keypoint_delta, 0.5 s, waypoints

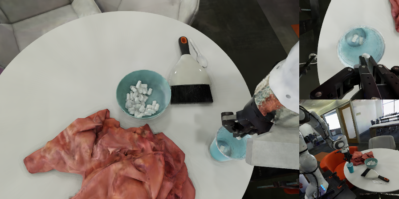R 210 451 139, 1 100 0, -100 1 9, 9. Camera 606, 0 89 45, 100 0 0

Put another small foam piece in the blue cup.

R503497492488500497506499497
